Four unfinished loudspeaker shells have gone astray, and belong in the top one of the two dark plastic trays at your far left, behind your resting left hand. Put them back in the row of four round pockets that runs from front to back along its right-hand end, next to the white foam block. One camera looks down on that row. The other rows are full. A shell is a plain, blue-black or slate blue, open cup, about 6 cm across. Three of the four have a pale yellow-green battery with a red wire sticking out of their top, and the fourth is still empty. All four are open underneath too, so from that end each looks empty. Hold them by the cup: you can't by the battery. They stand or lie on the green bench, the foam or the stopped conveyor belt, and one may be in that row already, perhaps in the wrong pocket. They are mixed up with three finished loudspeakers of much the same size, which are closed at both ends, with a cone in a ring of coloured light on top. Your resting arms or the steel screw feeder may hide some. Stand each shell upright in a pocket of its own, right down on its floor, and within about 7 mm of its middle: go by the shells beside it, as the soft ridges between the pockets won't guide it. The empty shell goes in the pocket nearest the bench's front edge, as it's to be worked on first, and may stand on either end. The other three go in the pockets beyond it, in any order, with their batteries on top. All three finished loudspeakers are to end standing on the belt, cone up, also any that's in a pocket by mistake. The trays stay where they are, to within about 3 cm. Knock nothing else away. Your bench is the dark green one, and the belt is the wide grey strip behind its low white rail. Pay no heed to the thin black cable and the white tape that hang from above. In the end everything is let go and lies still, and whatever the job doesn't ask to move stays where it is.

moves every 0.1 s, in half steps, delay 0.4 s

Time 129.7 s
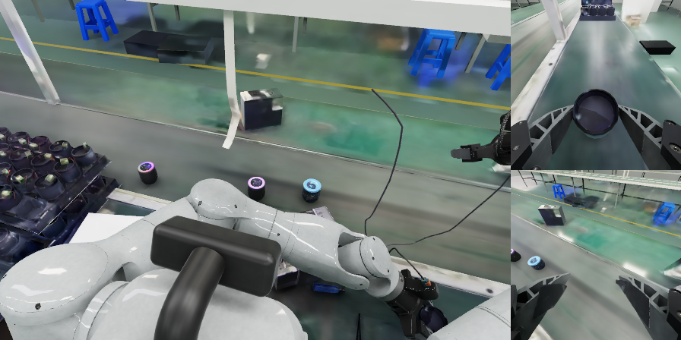C543 R635624402483564575597500523078e597577294 L603683319573564477470500404062e480621350

hold
L500482500
L500464500
L502434501
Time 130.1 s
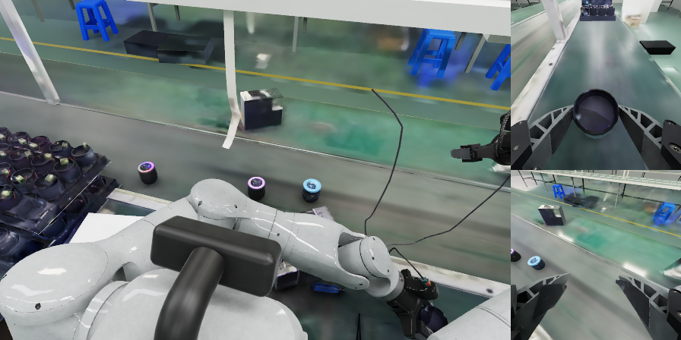C543 R635624402483564575597500523078e597577294 L603683319573564478470500404062e480621350

L502418501
L504408501
L504410501
L504410501
L504410501
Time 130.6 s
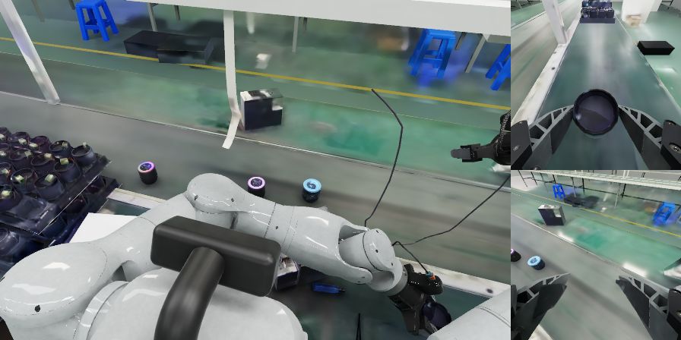C543 R635624402483564575597500523078e597577294 L603675319573565477471500404062e479618351

L504444501
L502478501
hold
hold
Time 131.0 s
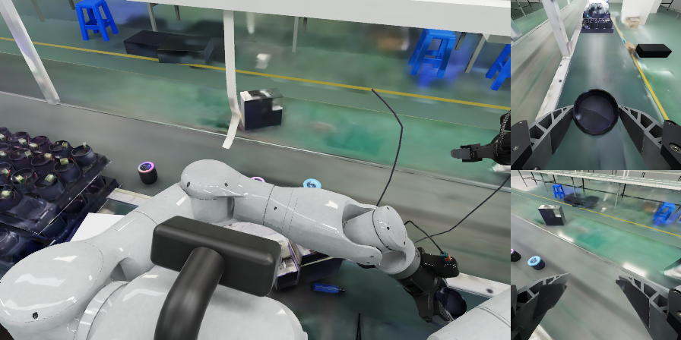C543 R635624402483564575597500523078e597577294 L603658319573565477470500404062e479611354

hold
hold
L500496506e497498503
L493492519498496499490e488500508
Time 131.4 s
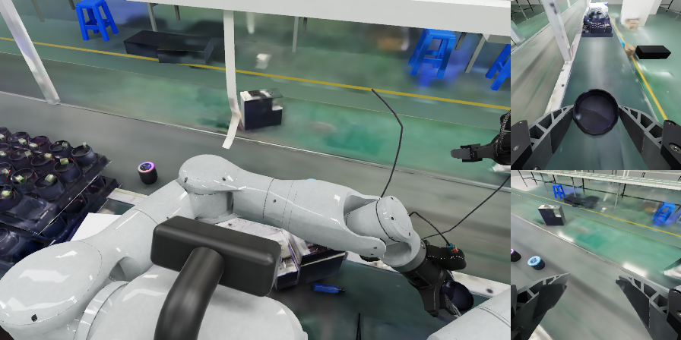C543 R635624402483564575597500523078e597577294 L603653319573564477470500404062e478609354

L481486538496492499490e473500516
L472480557493490498490e459502524
L462472575491488496490e445502527
L451466586491486496490e432500531
L439460595491482496490e419500530
L428452600490480494490e408500527
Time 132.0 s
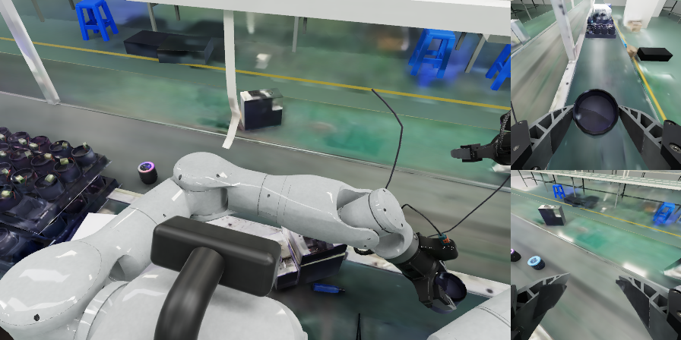C543 R635624402483564575597500523078e597577294 L600652325574564479474498403062e474609357

L415446608492480492490e397498524
L403444609492478492490e386498516
L392440606494478491490e380496508
L382436600497478490490e375494497
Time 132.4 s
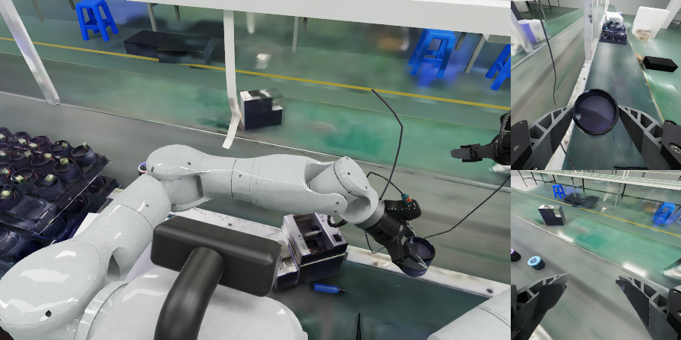C543 R635624402483564575597500523078e597577294 L589645344578561484486492401062e459609362

L373436590497476490490e372492485
L368436579500476492490e372492473
L363438568504478493490e377490461
L364440556504478493490e381488450
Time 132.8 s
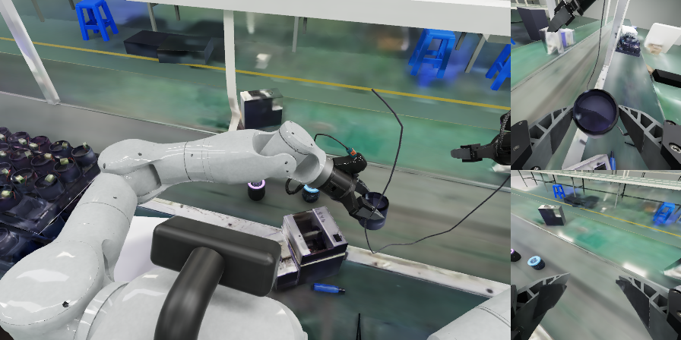C543 R635624402483564575597500523078e597577294 L571635364582556492499488401062e439608366

L366446541505478496490e388486439
L371452529508478498490e399486432
L379456518510480497490e407486426
L388464508509482502490e419486425
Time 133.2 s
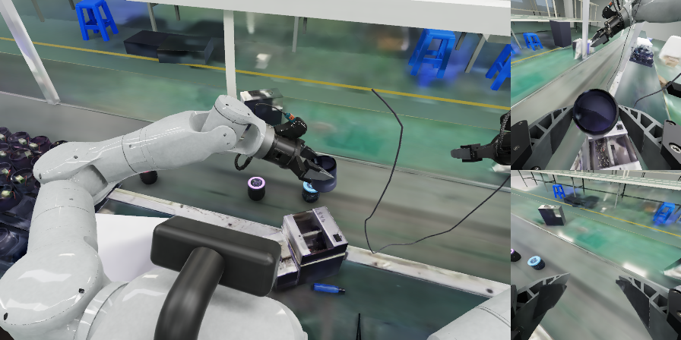C543 R635624402483564575597500523078e597577294 L540620383586551509518487402062e409606359

L400472498507484504490e432486425
L412474495509484504490e443486426
L423480492509486502490e453488432
L437484490507488502490e463490440
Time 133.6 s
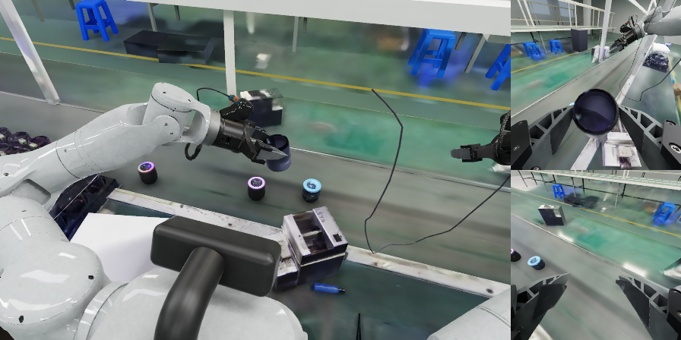C543 R635624402483564575597500523078e597577294 L513611389584549524532492406062e389603345

L453492488503490503490e475492453
L466494490503494503490e483494467
L482494495503496503490e491496482
L493498498e496498495
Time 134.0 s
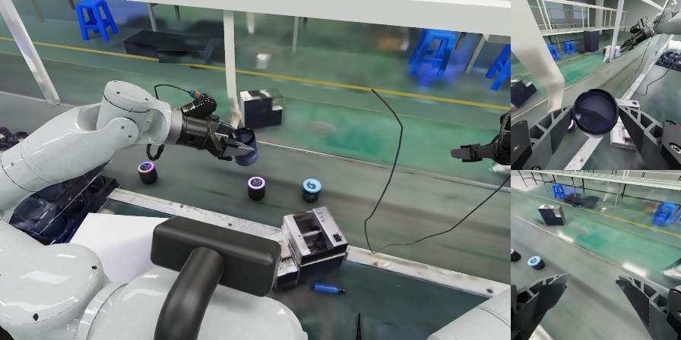C543 R635624402483564575597500523078e597577294 L495607388579549536543497410062e378600330

hold
hold
hold
hold
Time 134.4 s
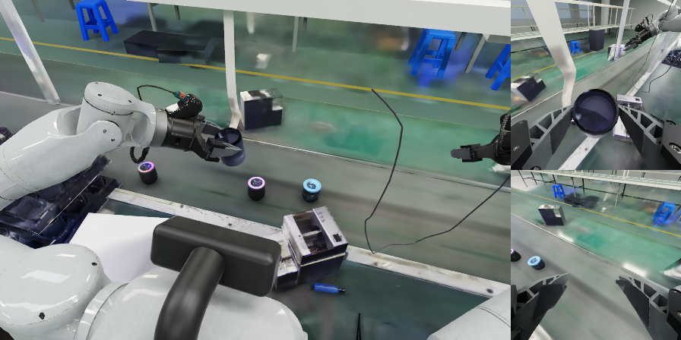C543 R635624402483564575597500523078e597577294 L489605387576550541547500412062e374599324

L486504516500494500490e495500491
L439514558498476499490e487496468
L369528606496450499490e477494438
L292544635494426502490e472494412
L224558629492410502490e475494393
L165574593488400501490e481496377
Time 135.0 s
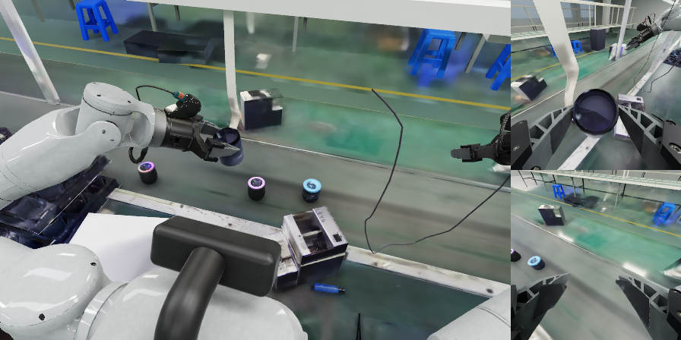C543 R635624402483564575597500523078e597577294 L487606390575550544550500414062e373598321

L291548540492440500490e492498425
L277552503492438502490e500500423
L188572467490414503490e506502393
L275554466492440500490e506502424
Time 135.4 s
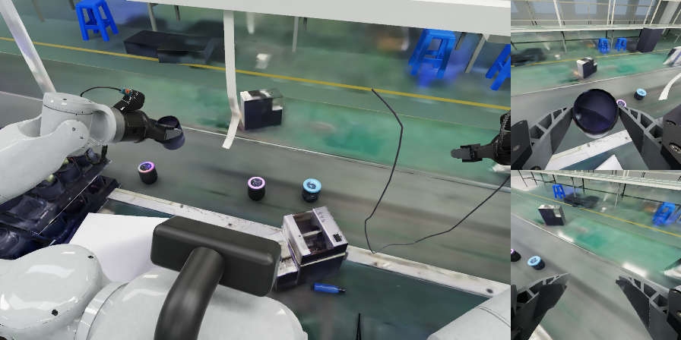C543 R635624402483564575597500523078e597577294 L448614413547553571584498446062e369597306

L310554435491448498490e511504435
L273566398490434501490e518506421
L276568378488432501490e520506422
L378542417494462500490e515504455
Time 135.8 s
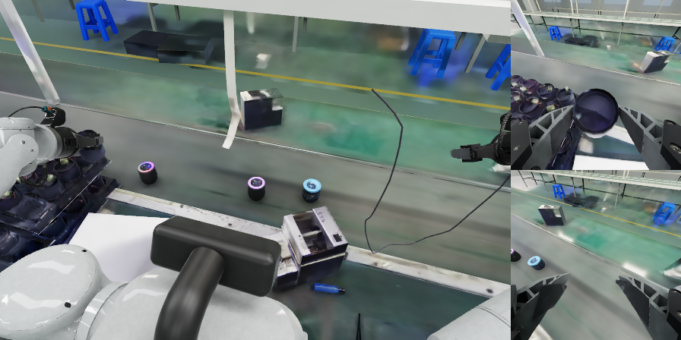C543 R635624402483564575597500523078e597577294 L386628414498559581600498504062e369597284

L454516467498486501490e505502482
L492504494
hold
hold
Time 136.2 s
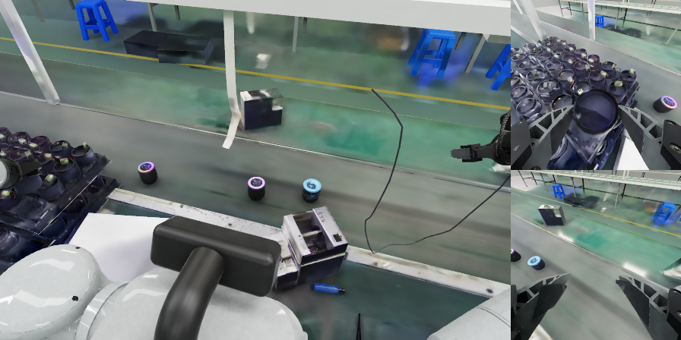C543 R635624402483564575597500523078e597577294 L346639395467564569590500543062e372598271

hold
hold
L500510500
L502524499
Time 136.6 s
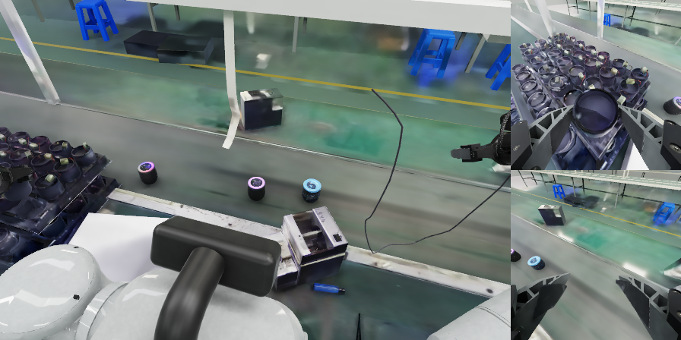C543 R635624402483564575597500523078e597577294 L343641393464564568588500547062e372598269

L503530497
L503530497
L502530499
L500530500
L500530500
L500528500
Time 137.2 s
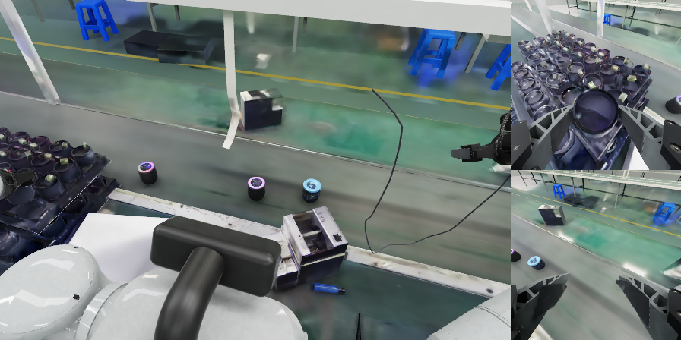C543 R635624402483564575597500523078e597577294 L343645392464564568588500547062e372599269

L500524500
L500520500
L498518501
L500518500
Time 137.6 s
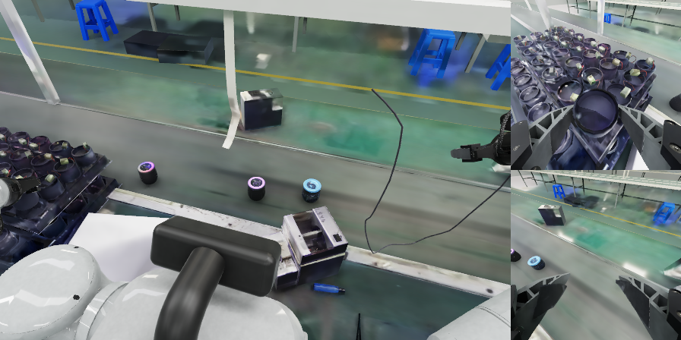C543 R635624402483564575597500523078e597577294 L343650392464564568588500547062e372599269

L500516500
L500516500
L498514501
L498512501
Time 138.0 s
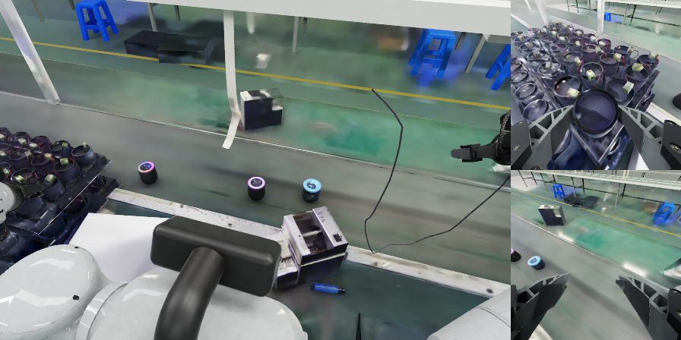C543 R635624402483564575597500523078e597577294 L343655392464564568588500547062e372599270

L500510500
L500508500
L501508502
L499508502
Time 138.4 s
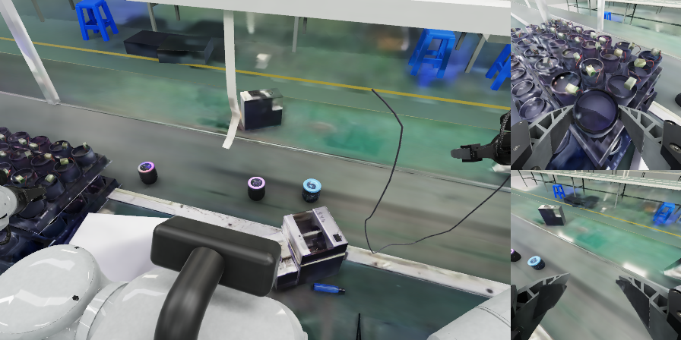C543 R635624402483564575597500523078e597577294 L343658392464564568588500547062e372600270

L498508501
L498506501
L500506500
L500506500
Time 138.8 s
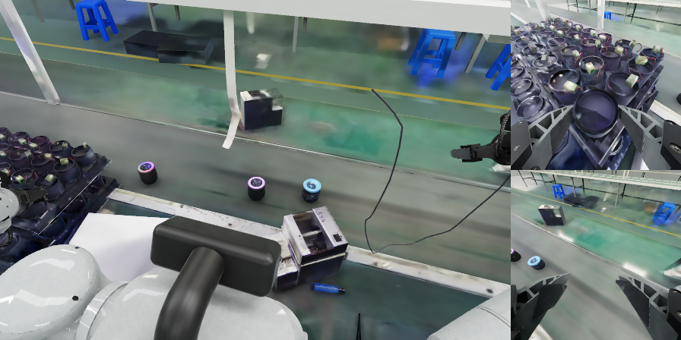C543 R635624402483564575597500523078e597577294 L343660392464564568588500547062e372600271

L500506500
L501504502
L499504502
L498506501
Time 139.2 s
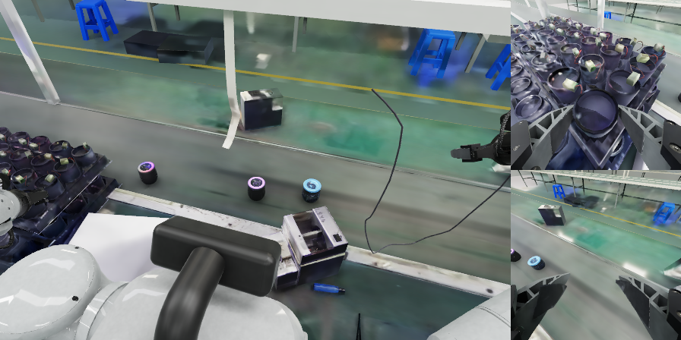C543 R635624402483564575597500523078e597577294 L343661392464564568588500547062e372600271

L498506501
L500506500
L500504500
hold
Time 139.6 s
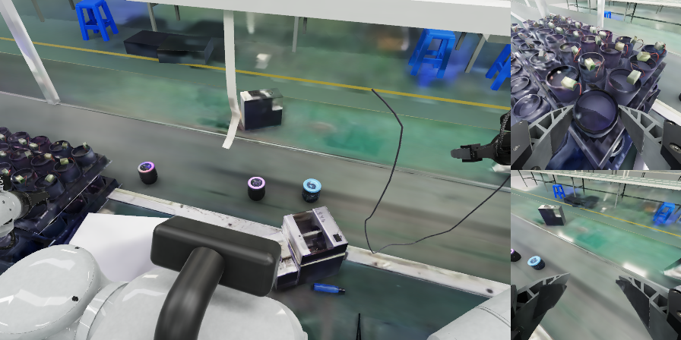C543 R635624402483564575597500523078e597577294 L343662392464564568588500547062e372600271

hold
hold
hold
L501504502
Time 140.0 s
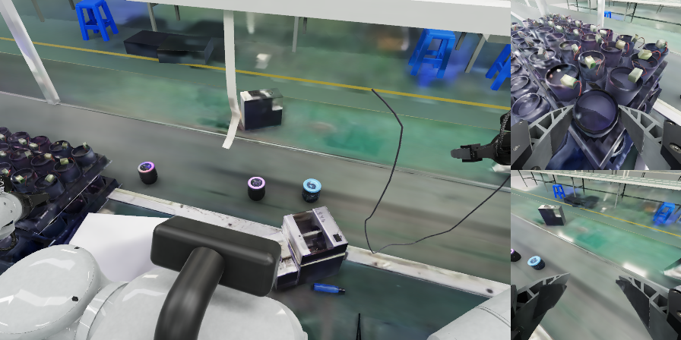C543 R635624402483564575597500523078e597577294 L343663392464564568588500547062e372600272

L500506500
L500508500
L499508498
L501508496
L501508496
L501508496
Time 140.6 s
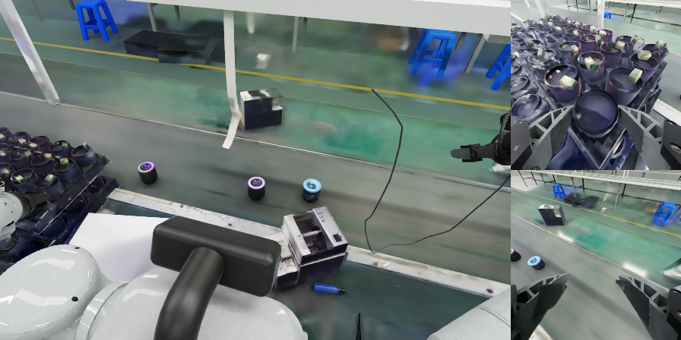C543 R635624402483564575597500523078e597577294 L343663393464564568588500547062e371600272

L501508496
L501508496
L501508496
L501508496
L501508496498500499514
L501508496498500499509
L501506496498500499506
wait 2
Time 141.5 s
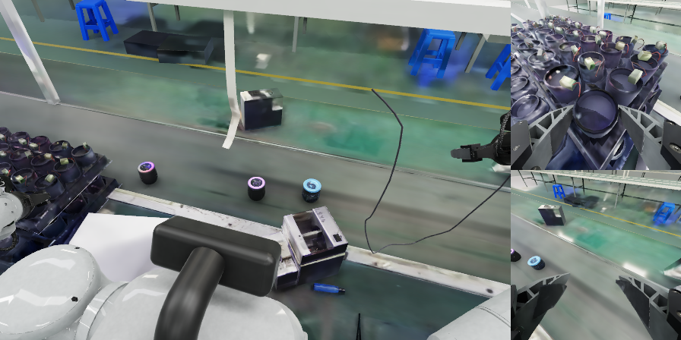C543 R635624402483564575597500523078e597577294 L343663393464563568588500547062e371600272

hold
L500470500
L500444500
L499432502502500501509
L499440502502500501509
L499464502501500502505
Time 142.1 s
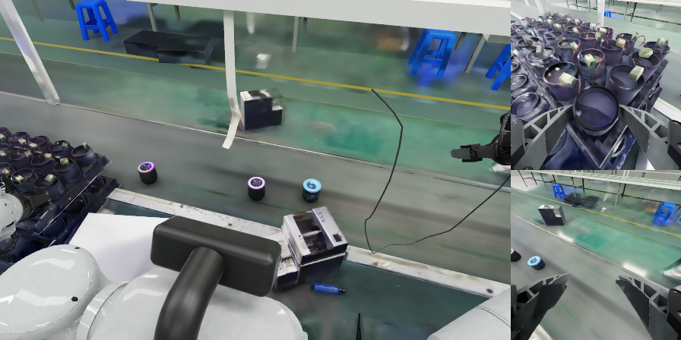C543 R635624402483564575597500523078e597577294 L343664392464565567588500547070e371600272

L501486502
L502500499
hold
hold
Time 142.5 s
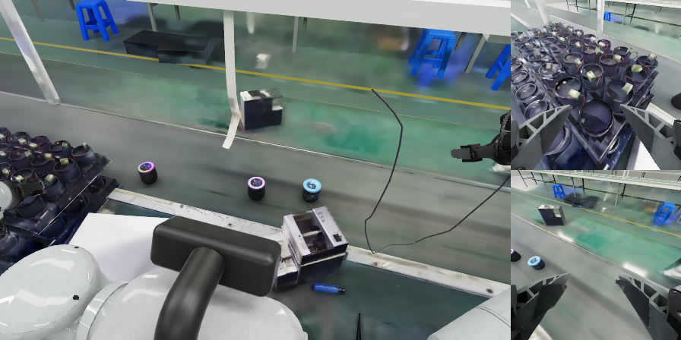C543 R635624402483564575597500523078e597577294 L343653392464565568588500547078e372599270

hold
L544492517499508498500e497502505
L641472545501530498500e493504521
L718452555502546499500e491508529
L686458535502540501500e492506525
L587476514502520501500e497504511
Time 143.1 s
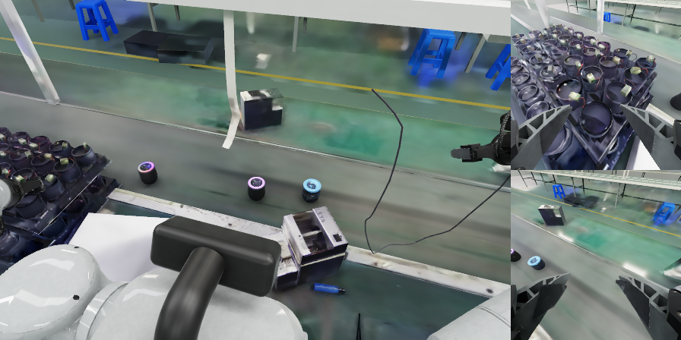C543 R635624402483564575597500523078e597577294 L343652392464564568589500547078e372599270

L517492502
hold
hold
hold
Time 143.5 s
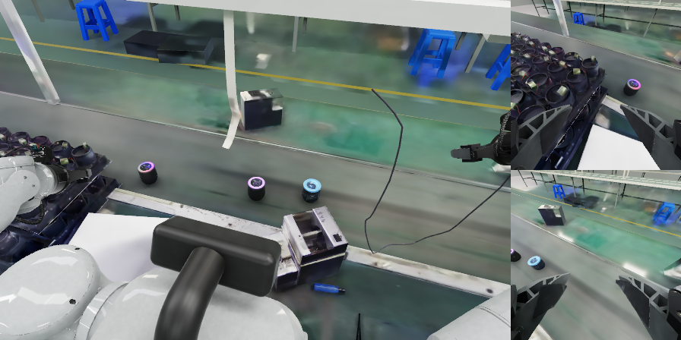C543 R635624402483564575597500523078e597577294 L377645400482565574597500523078e371600275

hold
hold
hold
hold
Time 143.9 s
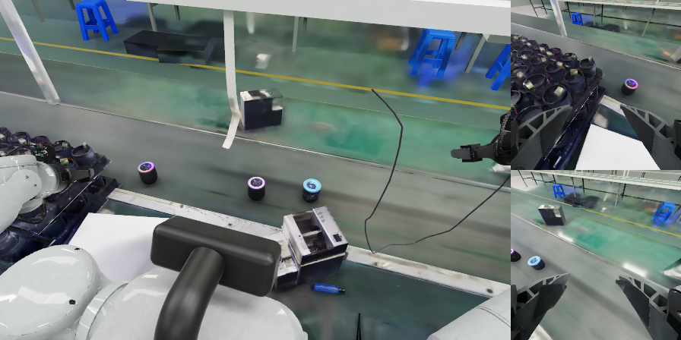C543 R635624402483564575597500523078e597577294 L378645400483565574597500522078e371600275

hold
hold
hold
hold
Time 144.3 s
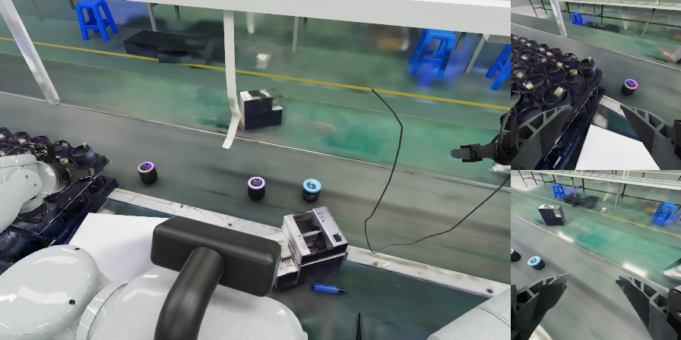C543 R635624402483564575597500523078e597577294 L378645400483564575597500522078e371600275

hold
hold
hold
hold
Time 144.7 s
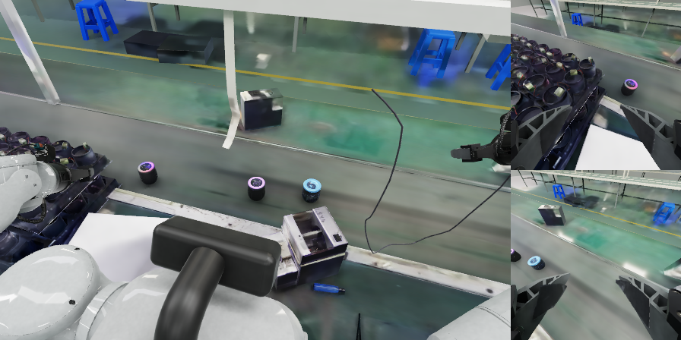C543 R635624402483564575597500523078e597577294 L378645400483564575597500522078e371600275

hold
hold
hold
hold
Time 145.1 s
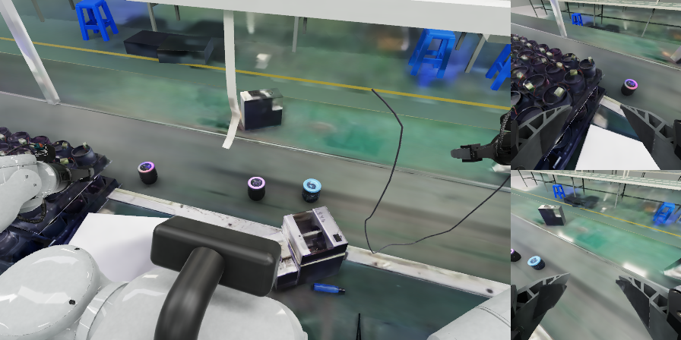C543 R635624402483564575597500523078e597577294 L378645400483564575597500522078e371600275

done
